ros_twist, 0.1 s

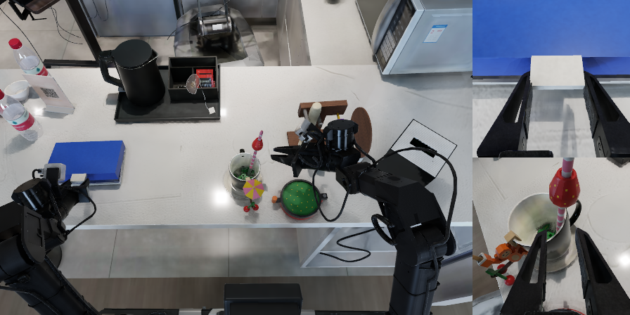R 431 -73 155, 33 86 -39, 85 -45 -27, 24. L 390 479 61, 82 4 -57, 5 -100 1, 40. Camera 2 28 918, 48 1 -88, 1 -100 0

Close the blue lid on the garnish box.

right_twist: {linear: {x: 0.000, y: 0.000, z: 0.000}, angular: {x: 0.00, y: 0.00, z: 0.00}}
right_gripper: {position: 0.025}
left_twist: {linear: {x: -0.009, y: -0.001, z: -0.030}, angular: {x: 0.00, y: 0.00, z: 0.00}}
left_gripper: {position: 0.037}
